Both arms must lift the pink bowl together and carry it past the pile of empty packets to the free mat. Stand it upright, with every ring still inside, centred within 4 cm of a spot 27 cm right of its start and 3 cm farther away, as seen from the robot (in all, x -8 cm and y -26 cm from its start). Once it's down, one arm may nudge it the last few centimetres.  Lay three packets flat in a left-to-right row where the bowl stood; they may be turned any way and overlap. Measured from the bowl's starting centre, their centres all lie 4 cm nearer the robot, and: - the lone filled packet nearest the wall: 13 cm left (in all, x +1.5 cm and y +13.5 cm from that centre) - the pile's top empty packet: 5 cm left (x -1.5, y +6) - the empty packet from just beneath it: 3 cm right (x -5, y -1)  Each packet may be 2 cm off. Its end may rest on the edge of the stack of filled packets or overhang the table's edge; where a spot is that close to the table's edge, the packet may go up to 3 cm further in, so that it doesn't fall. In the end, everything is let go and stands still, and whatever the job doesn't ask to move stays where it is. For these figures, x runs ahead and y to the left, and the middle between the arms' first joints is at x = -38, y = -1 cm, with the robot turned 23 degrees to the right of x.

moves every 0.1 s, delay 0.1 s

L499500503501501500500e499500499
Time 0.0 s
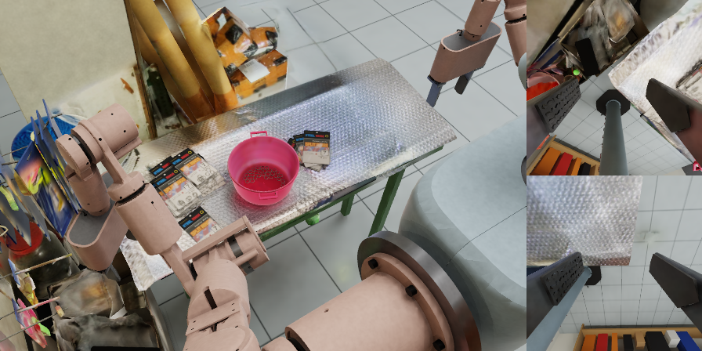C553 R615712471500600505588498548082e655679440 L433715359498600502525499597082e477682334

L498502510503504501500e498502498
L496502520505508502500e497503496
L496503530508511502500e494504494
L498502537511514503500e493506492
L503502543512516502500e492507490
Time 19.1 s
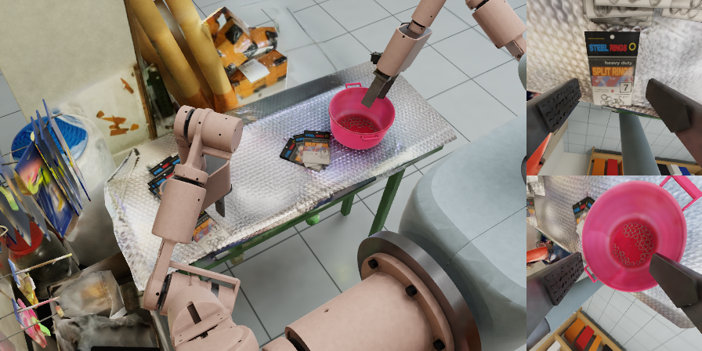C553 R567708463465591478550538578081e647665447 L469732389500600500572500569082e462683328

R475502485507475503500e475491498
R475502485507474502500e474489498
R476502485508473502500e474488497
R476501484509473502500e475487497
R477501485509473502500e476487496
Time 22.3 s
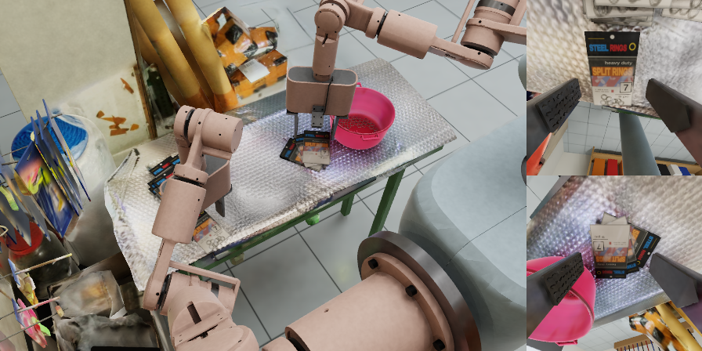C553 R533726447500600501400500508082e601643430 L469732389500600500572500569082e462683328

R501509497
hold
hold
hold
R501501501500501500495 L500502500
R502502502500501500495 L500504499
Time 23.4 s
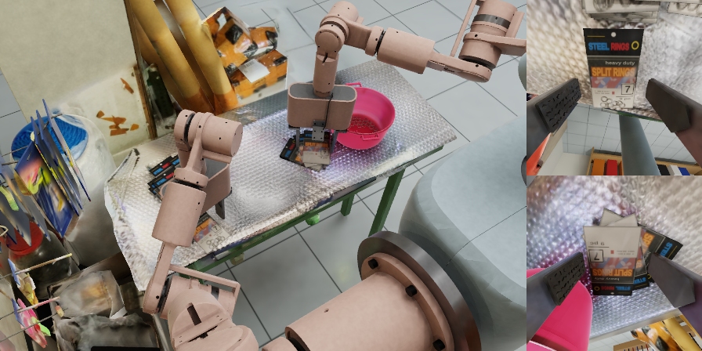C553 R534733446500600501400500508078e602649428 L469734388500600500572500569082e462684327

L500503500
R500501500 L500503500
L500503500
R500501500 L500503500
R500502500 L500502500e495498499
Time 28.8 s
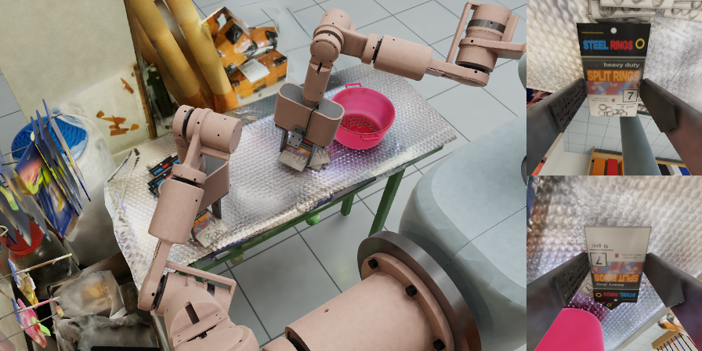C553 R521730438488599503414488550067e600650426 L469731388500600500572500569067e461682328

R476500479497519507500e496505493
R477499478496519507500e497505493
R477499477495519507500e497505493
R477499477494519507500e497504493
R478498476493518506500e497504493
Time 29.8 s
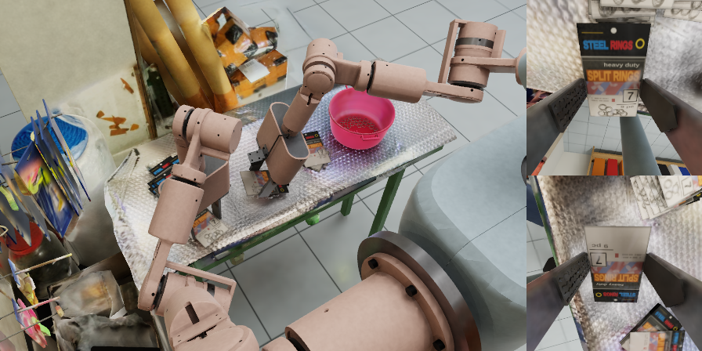C553 R498728415466594498473492596067e597655419 L469731388500600500572500569067e461682328

R489497484495510503500e498502496
R491498487495508503500e499502497
R494498491496505502500e500502498
R496499494498503501500e500501498
R498500497e500500499
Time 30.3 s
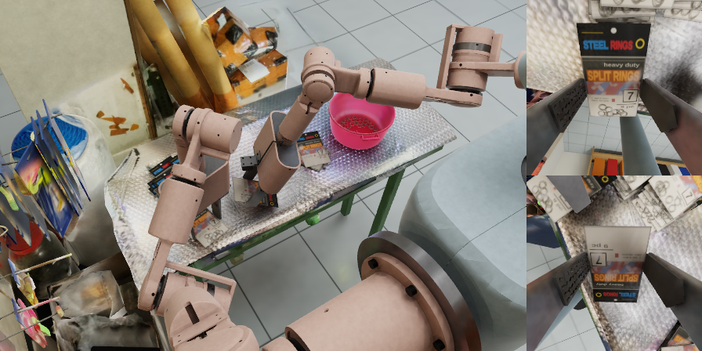C553 R493727409461592496488499599067e596656417 L469731388500600500572500569067e461682328

hold
hold
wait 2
R500505500
R500511500
R500512500
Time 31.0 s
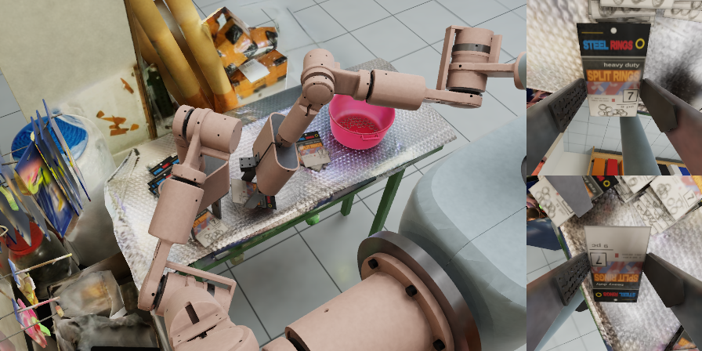C553 R493728408460591496489500599067e596656416 L469731388500600500572500569067e461682328

R500511500
R500510500
R501507500
R501505500
R500505500
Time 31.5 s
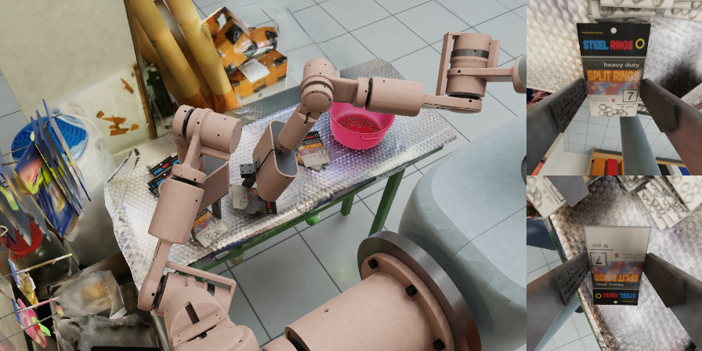C553 R493733407460591495489500599067e596658415 L469731388500600500572500569067e461682328

R500503500500500500516
R500501500500500500516
R500501500500500500505
hold
hold
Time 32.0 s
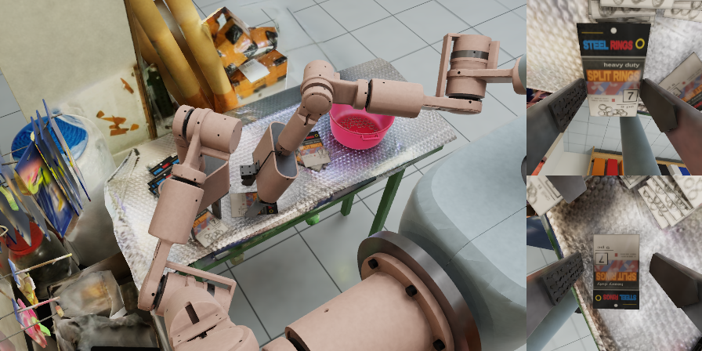C553 R493734407460591495489500599082e596659415 L469731388500600500572500569067e461682328

hold
R500494500
R500488500
R500490500
R501490502
R503487502
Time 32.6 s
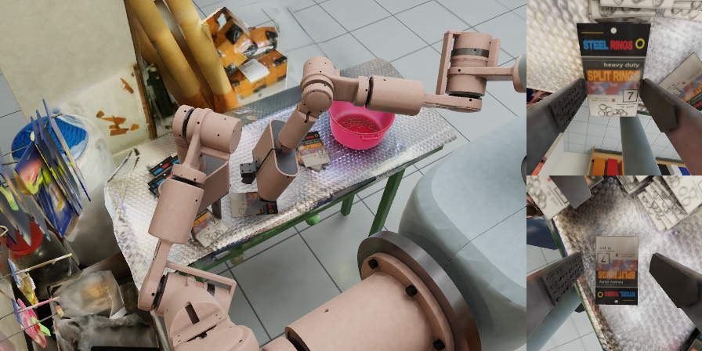C553 R493731407460592496489500599082e596658416 L469731388500600500572500569067e461682328

R502489502
R501495501
hold
hold
hold
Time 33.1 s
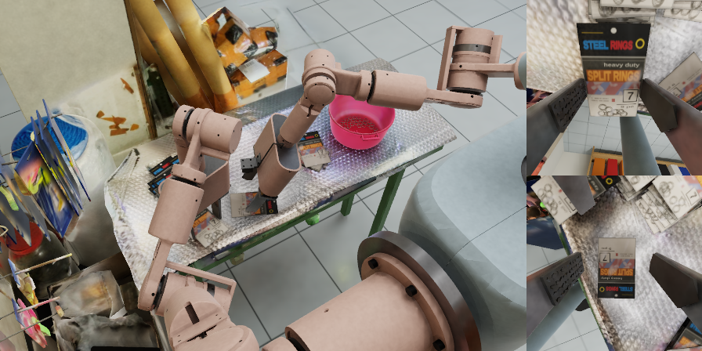C553 R494727407460591496489500599082e597657417 L469731388500600500572500569067e461682328

R501501502500501499500e500500501
R505502509499506498500e501499502
R511504517497513496500e502499504
R517506524495519494500e502498505
R522506529494523492500e502496506
R526507533494527491500e503495507
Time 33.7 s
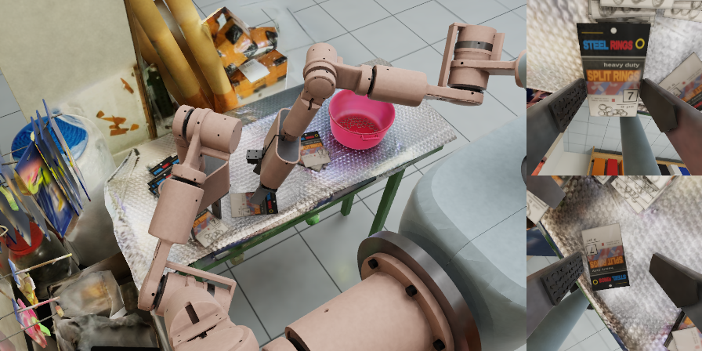C553 R499729414466594498512506599082e597656419 L469731388500600500572500569067e461682328

R529506535494530491500e503495508
R533506535494531490500e504495508
R535505534494533490500e504495508
R535503530495533491500e504495509
R534501527496531491500e504495508
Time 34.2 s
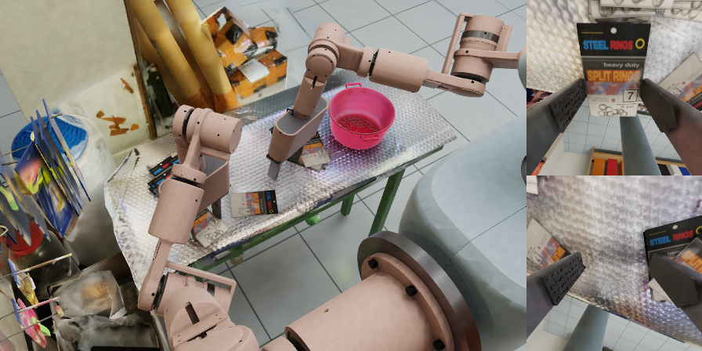C553 R516732432484599502568510573082e599653422 L469731388500600500572500569067e461682328

R532501524496528492500e503495507
R529500519497525493500e503495507
R524499515498521493500e502496505
R518499510499515495500e501497503
R510499505499509498500e502499503
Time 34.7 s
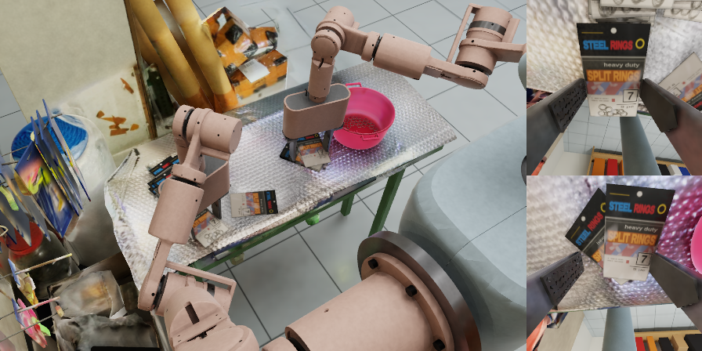C553 R531733443499600500595501532082e600651426 L469731388500600500572500569067e461682328

R504500502499503499500e501500501
hold
hold
hold
hold
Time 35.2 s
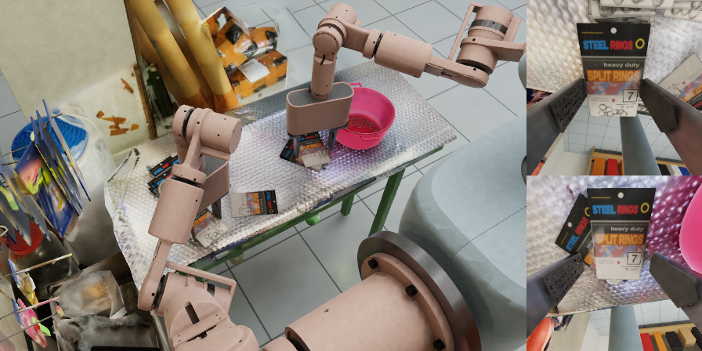C553 R533733444500600499596500527082e600651426 L469731388500600500572500569067e460681328

L508500506500506500500e499495505
L524504517500520500500e497486512
L533507522500529500500e495480517
L526506515500523500500e496483514
L510502506500509500500e498492506
hold
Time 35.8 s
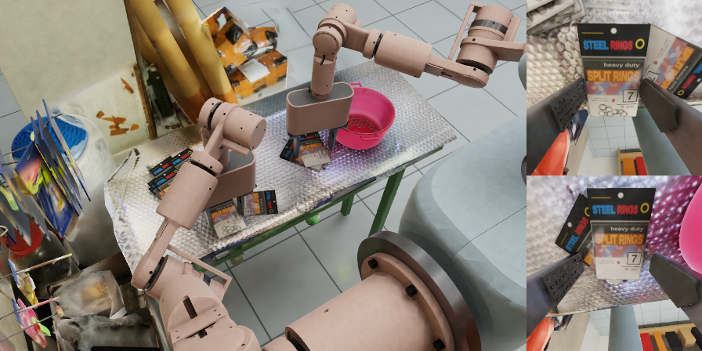C553 R533733444500600499596500527082e600650426 L480733395501600500591500542067e459676333

hold
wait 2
R500502505500500500495 L500506500
R500504509500500500495 L500512500
R500504509 L499512499
R500503505 L500509499
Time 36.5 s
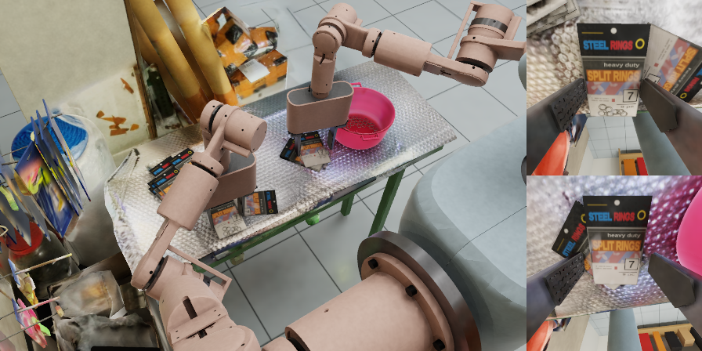C553 R534734446500600499596500527078e600649426 L480736395500600500591500541067e459676333

R499502501 L500506500
R499502500 L500503500500500500515
R500502500 L500501500500500500515
L500495500500500500505e505502502
R500501500 L500491500e505500503
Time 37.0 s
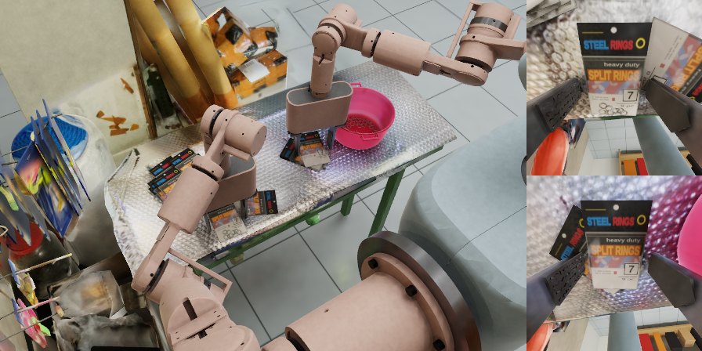C553 R533735447500600499596500527078e599649426 L480738395500600500591500542082e459677332

R500501499 L501490500
R500501499 L501494500
L498495499
R500501500 L496495497
L495495497
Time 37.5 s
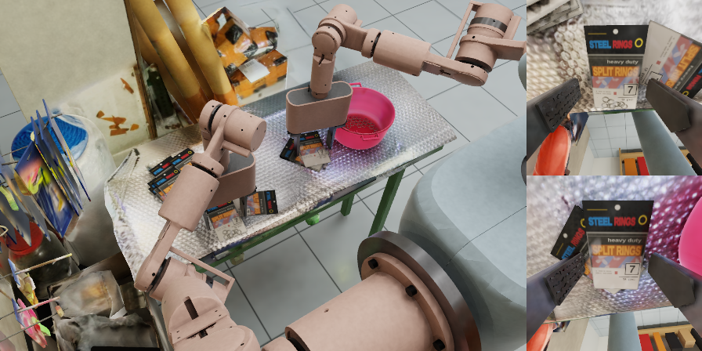C553 R533735447500600499596500527078e599649426 L480734394500600499591500541082e460677333

L495496497
L496497498
L497497498
R500501500 L497497498
L497497498
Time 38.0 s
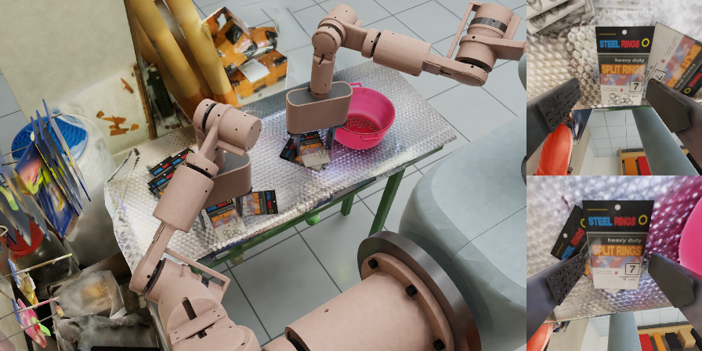C553 R533735447500600499596500527078e599649426 L478733393500600499591500541082e458677332

L497497498
L497498499
L497498499
L498498499
L499498499
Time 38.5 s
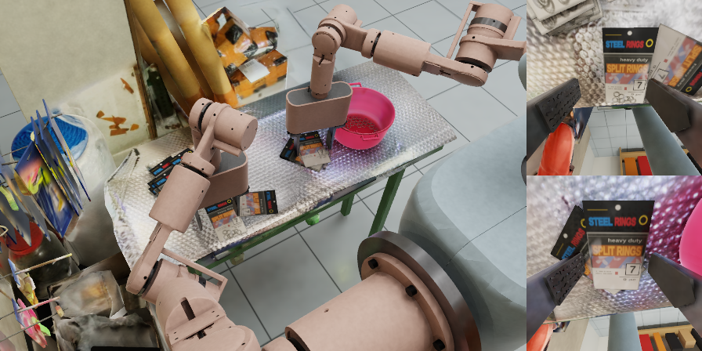C553 R533735447500600499596500527078e599649426 L476731392500600499591500542082e457676332

L498499499
R500501500 L498499499
L498498499
L498498499
L498499499
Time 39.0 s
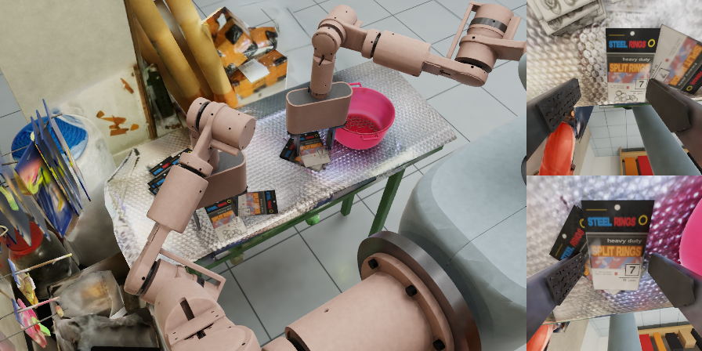C553 R533735447500600499596500527078e599649426 L475730392500600499591500542082e457676331

L499499499
L499498499
L498498499
L498499499
hold
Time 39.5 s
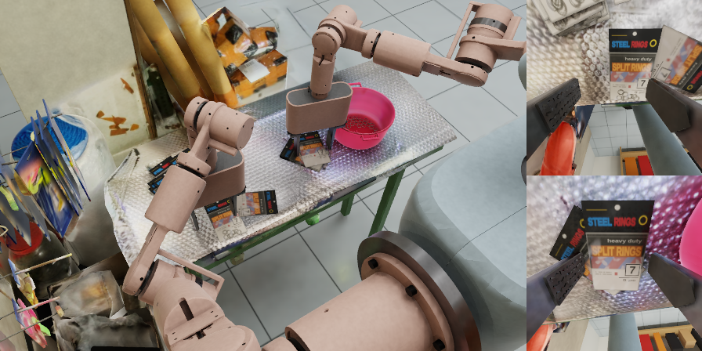C553 R533735447500600499596500527078e599649426 L475730391500600499591500542082e456676331

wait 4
R500501500
R500502500
R500503500
R500503500
R500502500500500500495
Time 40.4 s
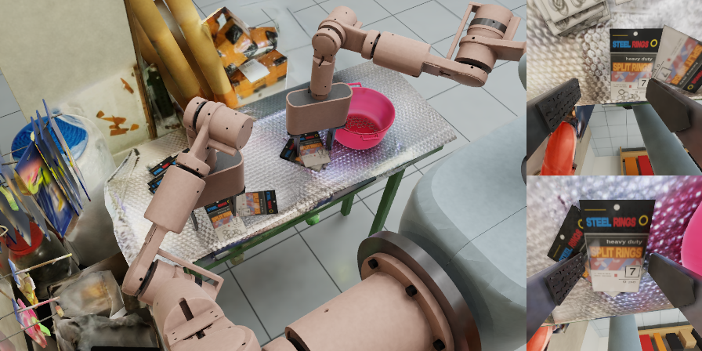C553 R533736447500600500596500526078e599649426 L474730391500600499591500542082e456676331

R500500500500500500495
R500500500500500500495
R500500500500500500495
R499500500500500500495
R500500500500500500495
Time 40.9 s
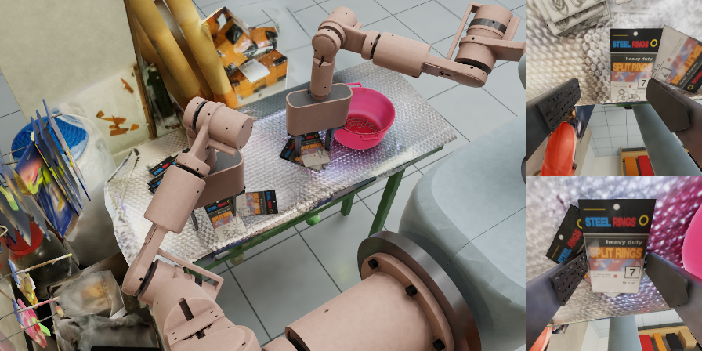C553 R533736447500600500596500526071e599649426 L474730391500600499591500542082e456676331

R500500500500500500495
R500501500500500500495
R500500500500500500495
R500500500500500500495
R500500500500500500495
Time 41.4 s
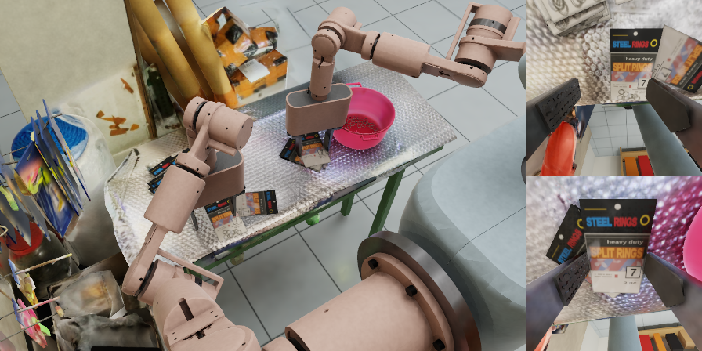C553 R533736447500600500596500527067e599649425 L474730391500600499591500542082e456676331

R500494500500500500507
R500488500
R497486499
R495487498
R494487497
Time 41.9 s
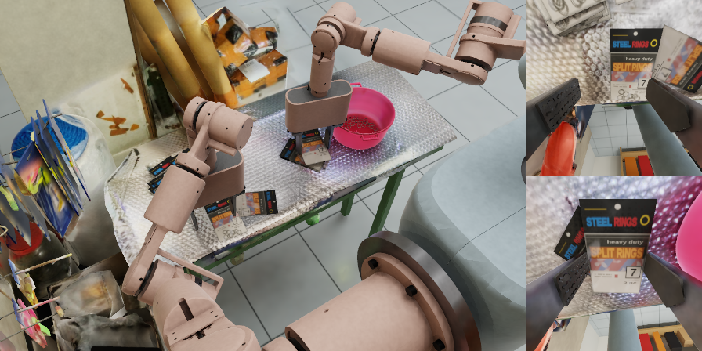C553 R533733447500600500596500527067e599648426 L474730391500600499591500542082e456676331

R496492498
R499497500
hold
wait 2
R498500499500498501500e501502500
R496501497501493501500e501503500
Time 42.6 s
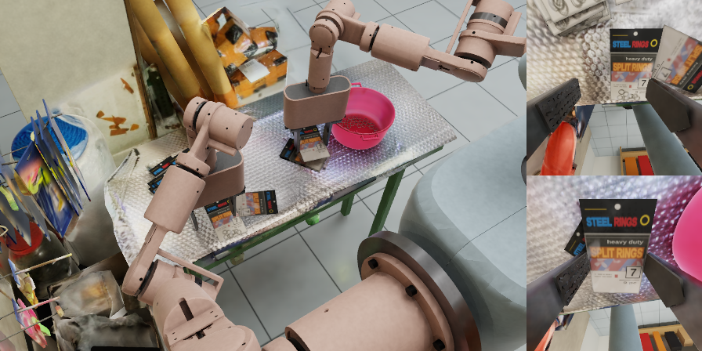C553 R531730446500600500596500527067e598646425 L474730391500600499591500542082e456676331

R493501494501487502500e500503499
R490501490501481503500e501504498
R487502487502476503500e500505497
R486503484502472503500e499506496
R485503479502469504500e500507496
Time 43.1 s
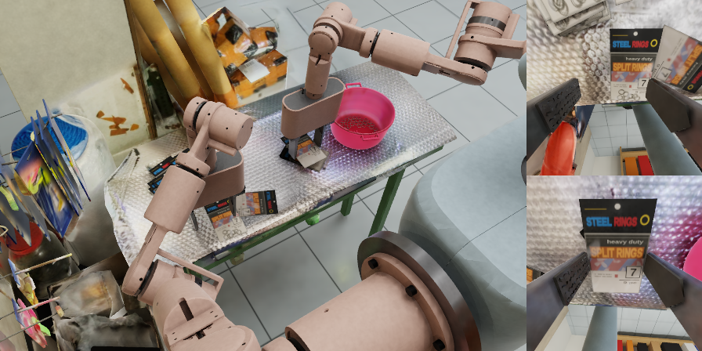C553 R527730442496600501581503558067e599648425 L474730391500600499591500542082e456676331

R484503476502468504500e501507497
R485503475503467504500e500506496
R486503474503467504500e501507496
R488504473503469503500e500507496
R490504474503471503500e500506497
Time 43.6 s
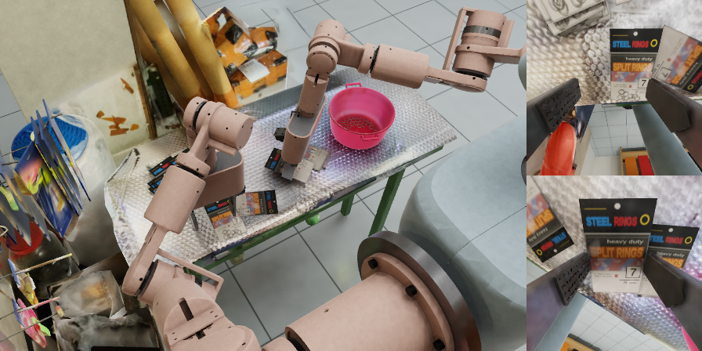C553 R519732429488599501531503595067e599652423 L474730391500600499591500542082e456676331

R492503476502474503500e501505498
R494502480502479502500e501504498
R496502485501485502500e501503499
R498501490500491501500e501503500
R499500496500497500500e500501500
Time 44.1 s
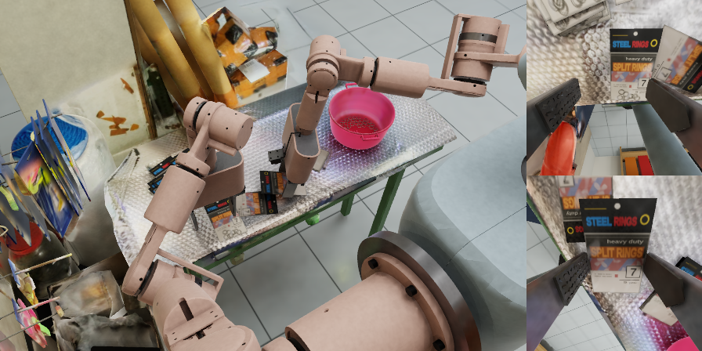C553 R515733418483599498491500600067e599654422 L474730391500600499591500542082e456676331

R500500499
hold
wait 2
R500505500
R500510500
R500510500
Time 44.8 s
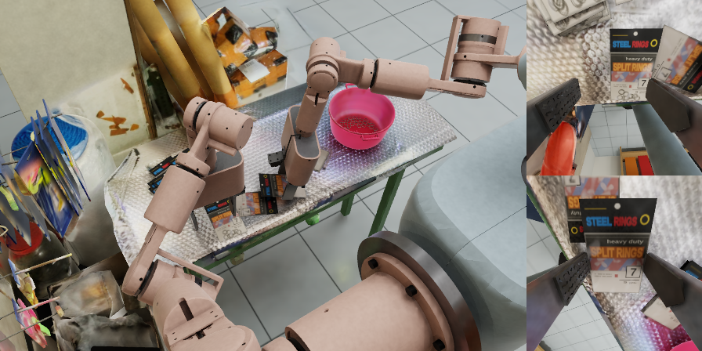C553 R515734418483599498489500599067e599655421 L474730391500600499591500542082e456676331

R500507500
R500505500
R500503500500500500516
R500501500500500500516
R500500500500500500505
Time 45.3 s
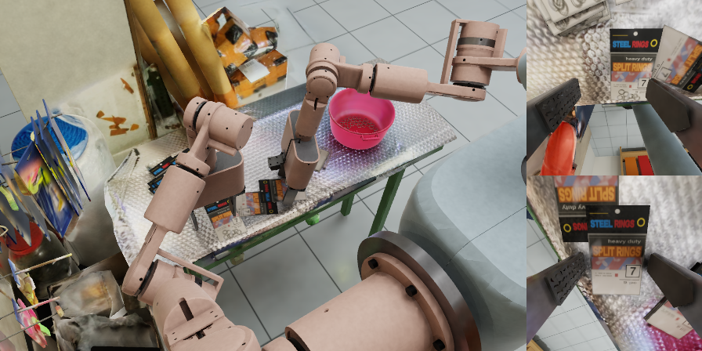C553 R515737418483599498489500599079e599656421 L474730391500600499591500542082e456676331

hold
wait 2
R500494500
R500488500
R500490500
R500490501
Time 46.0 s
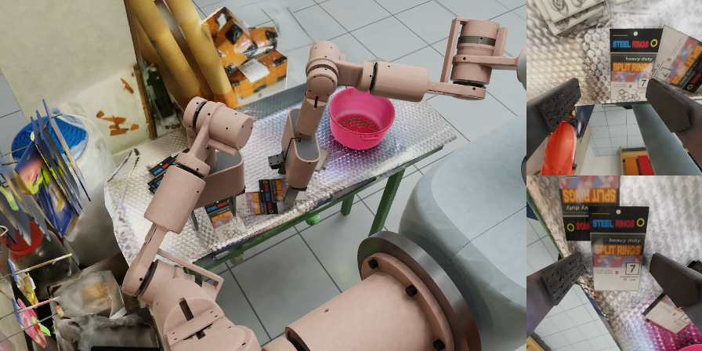C553 R515735418484599498489500599082e599655421 L474730391500600499591500542082e456676331

R501487501
R502485501
R502486502
R501491501
R500497501
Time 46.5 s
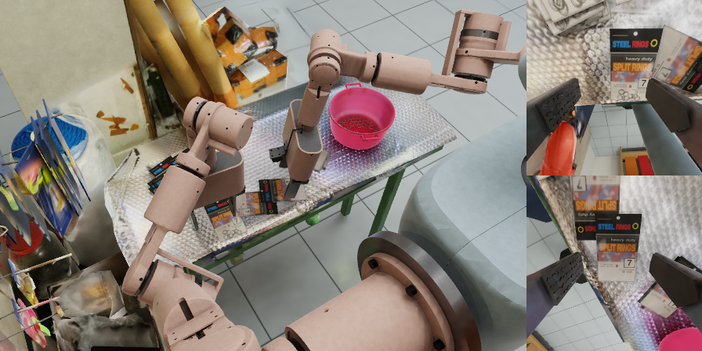C553 R516729418484599498489500599082e599653423 L474730391500600499591500542082e456676331

hold
hold
hold
hold
hold
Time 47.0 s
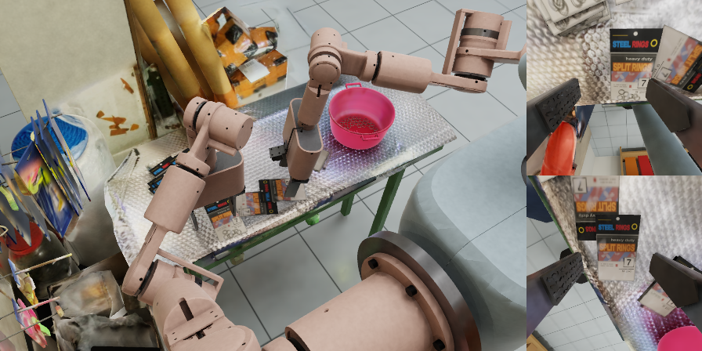C553 R516728418483599498489500599082e599652423 L474730391500600499591500542082e456676331

hold
hold
hold
hold
hold
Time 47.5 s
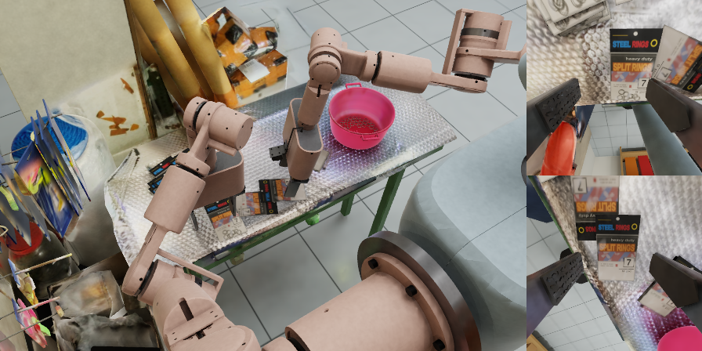C553 R516728418483599498489500599082e599652423 L474730391500600499591500542082e456676331

hold
hold
hold
hold
hold
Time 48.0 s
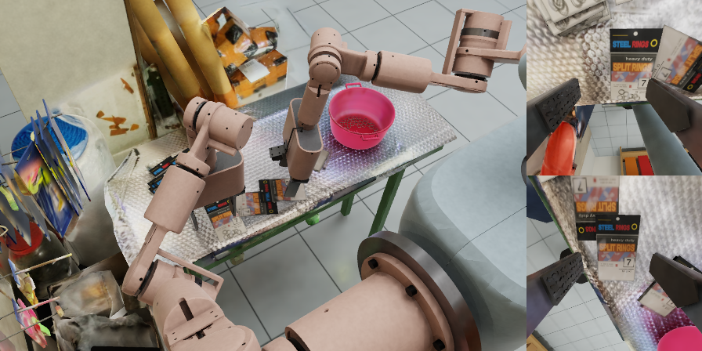C553 R516728418483599498489500599082e599652423 L474730391500600499591500542082e456676331

done
